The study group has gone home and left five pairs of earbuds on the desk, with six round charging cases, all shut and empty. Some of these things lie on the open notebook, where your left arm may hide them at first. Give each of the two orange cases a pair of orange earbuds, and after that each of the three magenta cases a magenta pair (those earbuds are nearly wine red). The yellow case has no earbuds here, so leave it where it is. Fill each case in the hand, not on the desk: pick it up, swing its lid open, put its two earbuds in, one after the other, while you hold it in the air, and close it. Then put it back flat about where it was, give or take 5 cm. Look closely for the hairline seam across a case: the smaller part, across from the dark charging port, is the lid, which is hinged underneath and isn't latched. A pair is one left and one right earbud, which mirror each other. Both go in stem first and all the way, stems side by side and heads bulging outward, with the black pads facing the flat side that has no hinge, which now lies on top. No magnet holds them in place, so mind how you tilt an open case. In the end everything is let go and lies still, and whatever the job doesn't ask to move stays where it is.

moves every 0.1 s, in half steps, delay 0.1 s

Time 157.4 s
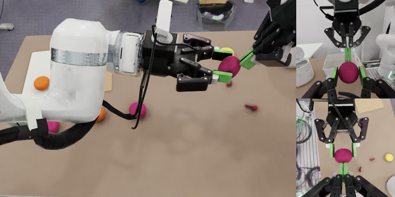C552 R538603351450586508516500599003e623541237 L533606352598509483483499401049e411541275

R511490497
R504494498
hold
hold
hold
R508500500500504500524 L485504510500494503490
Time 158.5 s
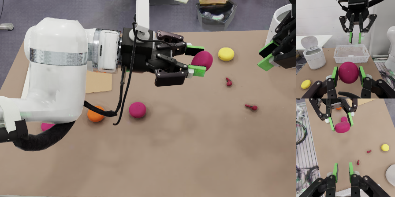C552 R550606354452586515532501595028e624541234 L515612365597523501502499400049e406540270

R513560556501528499500 L392542571497470527490
R508560559500528500500 L392542571497470527490
R500558555500528500500 L392546569495470526490
R499558554500528500500 L393548570494470524490
R496560554500530500500 L396552570492470526490
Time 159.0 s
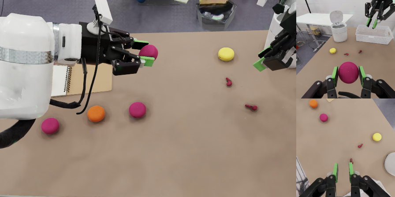C552 R552622368458587527555501583028e616540242 L486624384585545527531499405049e402540268

R495562555501530501500 L398554571490472526490
R492562555503528500500 L399560573488472524490
R490562554501528499500 L399564573488470524490
R490560551500530500500 L403574568487470523490
R490558554500530500500 L409576565485470522490
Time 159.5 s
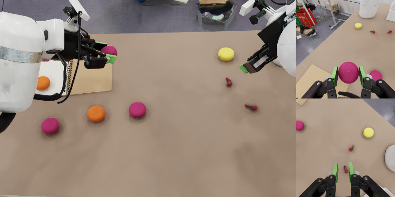C552 R550638382467587537575501566028e605540256 L459640402563565542556499417049e405542276

R492562553500528500500 L416588561484470520490
R489564550500528500500 L423596556484470520490
R489564547500528500500 L453592538485476516490
R490564543501528499500 L468584528488480513490
R493556531501524499500 L488554513492488509490
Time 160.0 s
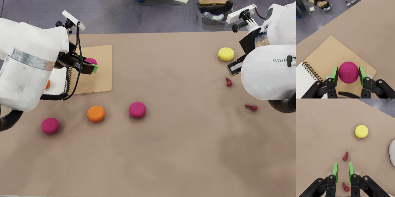C552 R547655393477587544590501544028e594544271 L441663413541579545575498434049e412546291

R494550524501520499500 L495536506496492507490
R499530513500514500500 L503518503
R500518508500508500500 L499516501
R501506501 L500512503
L502508504
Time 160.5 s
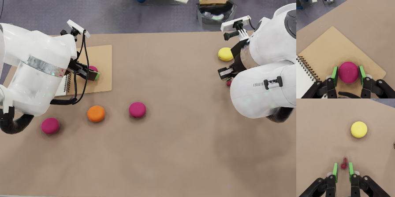C552 R546663396483587546594501535028e588547277 L441670414537581544577499437049e415549296

L500504503
hold
hold
hold
hold
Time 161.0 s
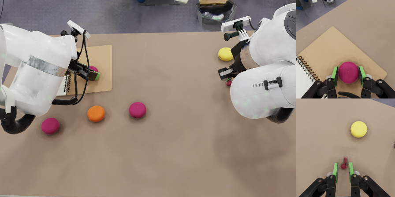C552 R546663396483587546594500534028e588547278 L441670414538581545577499436049e416549296

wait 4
R501516501 L500502500500500500514
R503532500 L500502500500500500514
R503540500 L500500500500500500514
R500534500 L501496501500500500508
R499516499 L501480501
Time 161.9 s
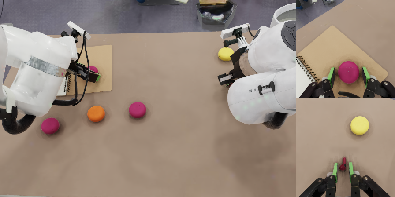C552 R547670396483587546594500534028e586549281 L441670414537581545577499437063e415549296

R499506501 L501468499
R500502500500502500472 L503464494497498500500
R500504500500502500472 L504470490496496502500
R500502500500500500475 L519470477492492506500
R501502499499500499484 L534460463489488509500
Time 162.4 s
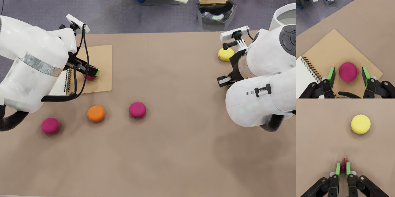C552 R547670396483587547594500534016e586550281 L442664413535583544579499439063e414547291

R501496499497500500484 L549462447488486510500
R501492499497500500484 L549470442489486509500
R501466499 L550482437490484507500
R501444499 L556484437492484506500
R500458497 L560490433493482504500
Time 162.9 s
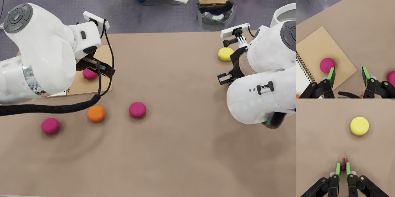C552 R547663396483587546594501534016e586549280 L458657398523589539587499451063e411543281

R500488497 L563494430497482503500
R500508500 L564500429501482501500
L563502433506482500500
L555508442508482497500
L549510447508484497500
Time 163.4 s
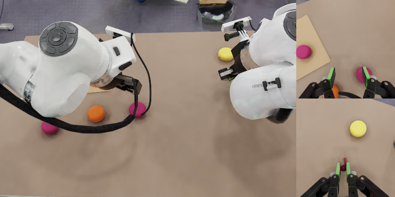C552 R547663396483587546594500534016e588547277 L473658383517589543593499464063e409541276

L535516459508488497500
L526518472508490500500
L511516488506494500500
L507512496504496498500
hold
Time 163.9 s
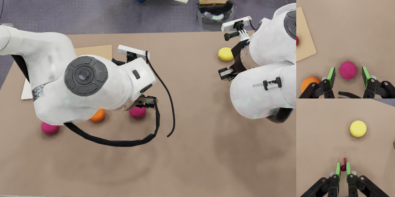C552 R547663396483587546594501534016e588547277 L479662376515586549596499471063e410542277

hold
hold
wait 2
R500492500497500497490 L500520500
R501484499494498497490 L497540500
R500462497484496493490 L500546503
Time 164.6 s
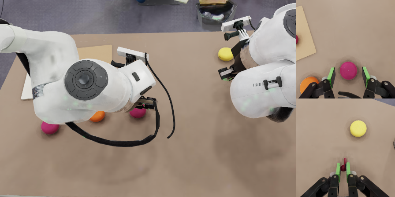C552 R547661396484588544594500534016e589547276 L478666376515586549596500472063e411542278

R500450492477492492490 L502534504
R498442490474484490490 L500514503
R497446489477478489490 L500508500
R497456489481474491490 L500502503500500500460
R495456487484472491490 L501502501500500500460
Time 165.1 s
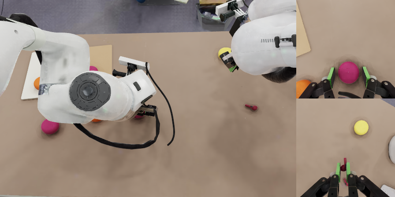C552 R546647393487597522586500551016e592545273 L479671376515586549596499472056e414544283

R495458485487472493490 L500502500500500500460
R495460485488470492490 L500500500500500500460
R495460485491468492490 L500496500500500500460
R495458482493468493490 L500490500500500500460
R495458482494468495490 L500486500499504501460
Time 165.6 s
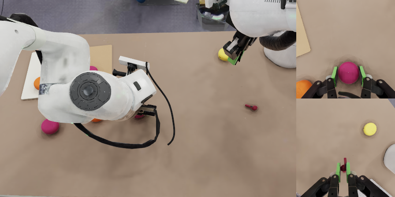C552 R545637389488599511570501572016e593544272 L479670377515586549596499472049e414544283

R495458479494468495490 L498488496497508503490
R494460480497468494490 L498484496493514502490
R495460479497468494490 L501474496493520502490
R494460478498468493490 L500470497492520503490
R497478489498482496490 L498478493493516502490
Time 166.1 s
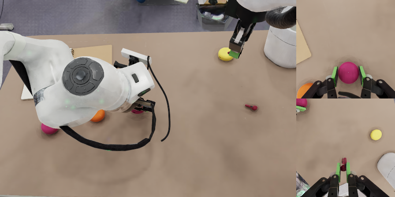C552 R543626383490599504545501590016e594543270 L479665377519588544591500459049e412542279

R495478487498484493490 L504478493492520503490
R497476483497474492490 L504470496490526505490
R494476486498482493490 L505472494490522505490
R494474486498484493490 L510464493490526505490
R497474483498474490490 L515454492490540507490
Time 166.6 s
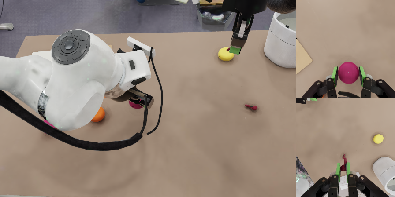C552 R542620379495600501529501596016e594543269 L481659375523591533581500442049e409541273

R486460474498468487490 L522438488488550507490
R485452469498472487490 L532432483490556507490
R485454464500474489490 L535438483495556506490
R476446458500484489490 L539442482500556494490
R473442453501492487490 L542442479504556487490
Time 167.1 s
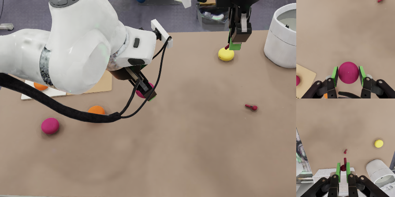C552 R537608370504600499504501600016e593543267 L489642371530594515543500410049e406540270

R467448453499498480490 L538454480508550471490
R467454456499500475490 L538460480509542462490
R463466463499502469490 L536466485507536452490
R459472470500502467490 L535468483505532447490
R465484479500502470490 L536468485502524442490
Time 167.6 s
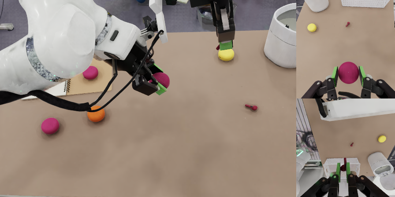C552 R528597358526596498503501600016e587544268 L499632367564577504507499400049e401540269

R468488484501502476490 L536466485501518441490
R480494492501500484490 L538468483502512439490
R486496498501500490490 L541468486502506439490
R496500502 L539472487499500439490
R499500504 L542470484499500439490
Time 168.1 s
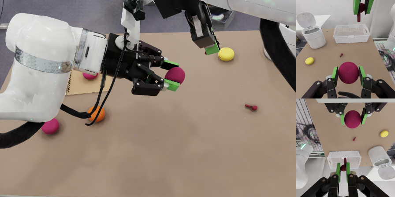C552 R523595355538592498503501600016e578548272 L509623362594533497497499400049e403541273

R499500504 L543468483499500439490
L545468484499500439490
L548468484501498441490
R499502504 L548468484499498442490
L540476483500498450490
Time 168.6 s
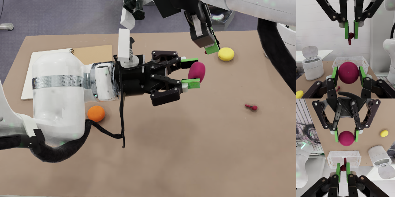C552 R523595355538592498503501600016e577549272 L521613357598479496496500400049e415544281

L534480488500498459490
L521486495501500473490
L514488497499500483490
L503494503500500494490
L499496501
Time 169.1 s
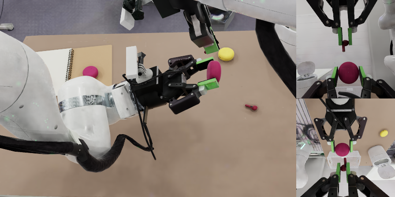C552 R523595355539592498503501600016e577549272 L526610355591458496496500400049e427548287

hold
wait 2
R486532498502500507490
R472562495502502513490
R479572494502502510490
R494554495
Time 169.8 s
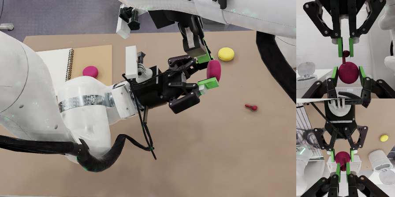C552 R519605355534594499504500600016e578548271 L526610355591458496496500400049e427548287

R504526496
R507516496
R508504497
R507500498
R506494500
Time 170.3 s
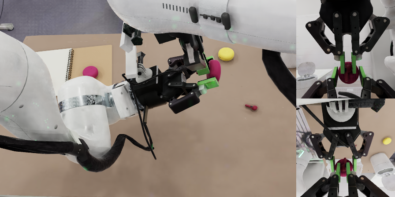C552 R520609355534594499504500600016e580547270 L526610355591458497496500400049e427548287

R508490500
R511488500
R514488500
R517490499
R520492499
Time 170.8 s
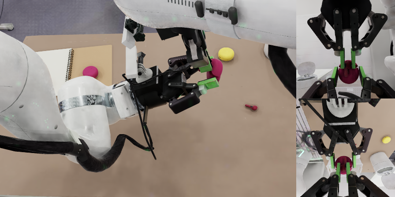C552 R521606355533594499504499600016e581546269 L526610355591458497496500400049e427548287

R517486497
R515482495
R518484492
R524490492
R528496491
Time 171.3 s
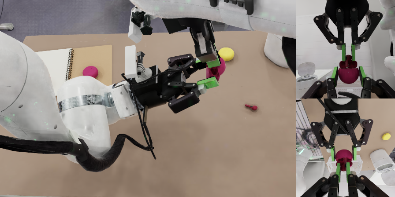C552 R525603354534594499504500600016e583545268 L526610355591458496496500400049e427548287

R528500491
R520500491498504484490
R512500490498510468490
R483498495497514459490
R466494501497516462490
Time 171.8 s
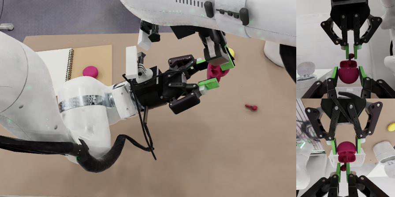C552 R529603351550586495510499599016e580547270 L526610355591458497496500400049e427548287

R476490505499510480490
R492490503
R506492500
R506496497
R499506499
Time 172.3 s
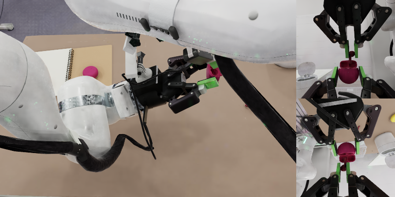C552 R526602352558581493515498599016e569554276 L526610355591458497496500400049e427548287

hold
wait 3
R499504499
R500510500
R500514500
R500516500
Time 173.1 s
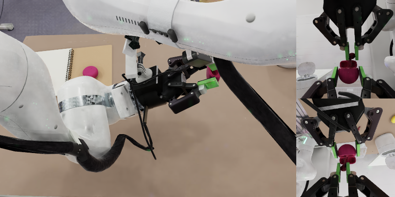C552 R525604352558581493514498599016e569554276 L526610355591458497496500400049e427548287

R496510502
R492506503
R492508503
R496510502
R500510500
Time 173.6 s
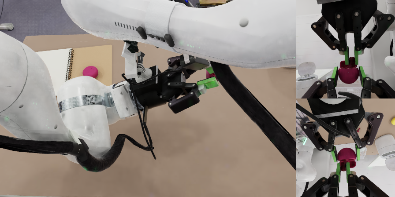C552 R525606352558581493515499599016e569554276 L526610355591458497496500400049e427548287

R506508500
R503508500
R500508500
R497504500
hold
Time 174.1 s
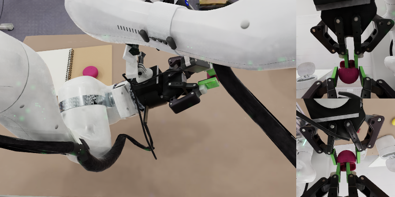C552 R525607352558581493514498599016e569554276 L526610355591458496496500400049e427548287

hold
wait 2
R500500500499498501514
R500498500499498501506
R501498499500500500506
hold
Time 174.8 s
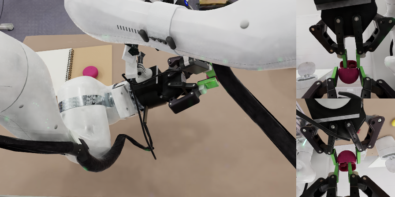C552 R525607352557582493514499599021e570553276 L526610355591458497496500400049e427548287

R503486497502500507500
R504474498502500516500
R520476499501500520506
R537492499501500517506
R563516509504502528500
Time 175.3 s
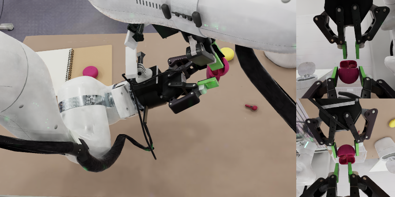C552 R528603353548588494515499599028e579549271 L526610355591458497496500400049e427548287

R585520517507504542500
R597538531509512552500
R586562537510518551500
R557586545510522548500
R550586546513522548500
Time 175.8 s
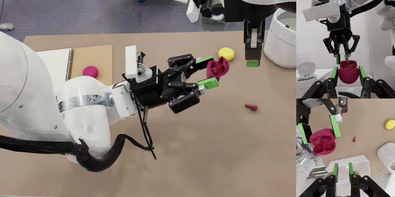C552 R548614362507600498529500596028e601540259 L526610355591458497496500400049e427548287

R541584544516522548500
R535590541519524547500
R528598540521524545500
R527600539524524544500
R519608529524524539500
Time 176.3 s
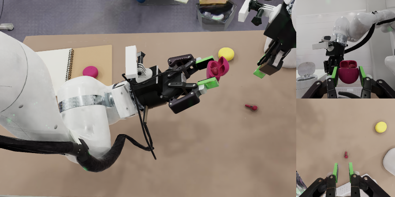C552 R557637374468593518550500587028e610539255 L526610355591458497496500400049e427548287

R512608522519524532500
R503574514512516517500
R500560500506514505500
R504564487502516504500
R506566479501514501500
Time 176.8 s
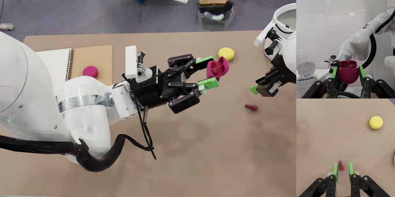C552 R560657375459585533565502576028e606540261 L526610355591458497496500400049e427548287

R501544482501508499500
R495506490
R504502493
hold
hold
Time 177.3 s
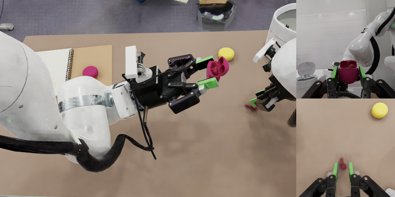C552 R560663373461585535567501574028e602540263 L526610355591458497496500400049e427548287

hold
hold
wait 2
R499516499
R497532497
R497540500
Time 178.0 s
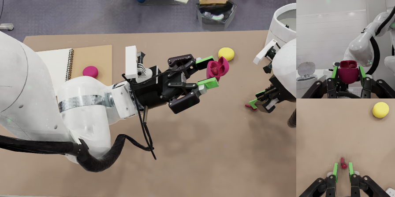C552 R560667372461585534567501574028e601541264 L526610355591458496496500400049e427548287

R497534506
R497518506
R500510503
R499504504500502500472
R499504504500502500472
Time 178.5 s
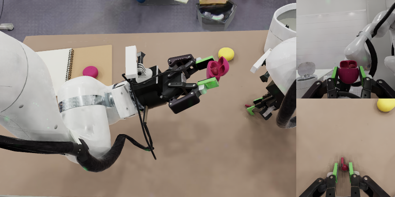C552 R560670372461585535568501574024e597542267 L526610355591458496496500400049e427548287

R500502503501500499476
R499502501501500499484
R499496501500500500484
R499490501499500499484
R500478500499496499490
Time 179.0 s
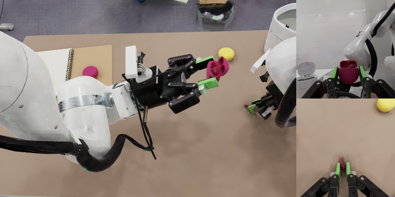C552 R559669373461585535568501574016e598542266 L526610355591458497496500400049e427548287

R501470499500492500490
R498444496499484499490
R496420493496476496490
R490408488488472486490
R498442490490482485490
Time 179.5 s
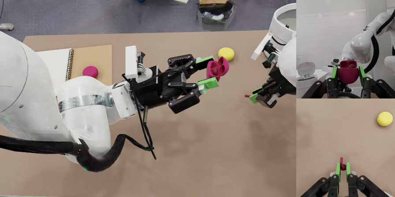C552 R558653371458587526554500584016e607540259 L526610355591458497496500400049e427548287

R497442494486482476490
R485424489485476467490
R483394486479472458490
R481394485483472457490
R475408485484470455490
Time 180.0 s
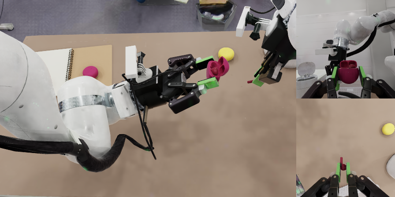C552 R554630367485599505529500596016e607539256 L526610355591458497496500400049e427548287

R470410485489472454490
R466404484490472455490
R461408483494472453490
R457410482496472452490
R441418481498480452490
